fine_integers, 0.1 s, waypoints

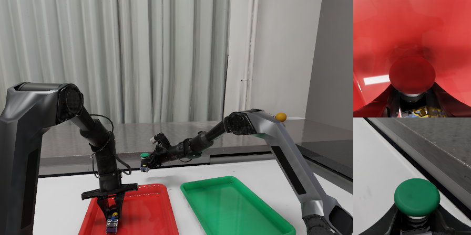R 488 66 94, 52 77 -38, 83 -56 0, 26. L 258 173 32, -25 -8 -96, -6 -99 10, 27. Camera -266 91 434, 96 -20 -21, -20 -98 0
48818,6559,9378,-19795,-10567,-13363,2635,25845,17325,3153,30284,-1121,-3847,2665

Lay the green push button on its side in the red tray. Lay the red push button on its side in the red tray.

48824,6534,9336,-19785,-10541,-13355,0,25885,17346,3298,30255,-1305,-3867,0
